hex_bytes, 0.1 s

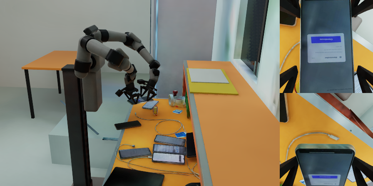R -48 709 1792, 15 98 9, -50 0 87, 81. L 34 704 1838, -44 87 -23, -48 -1 88, 89. Camera 828, 0 34 94, 100 0 0

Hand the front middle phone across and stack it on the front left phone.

8008008008008008008DC7F6803813800800800001
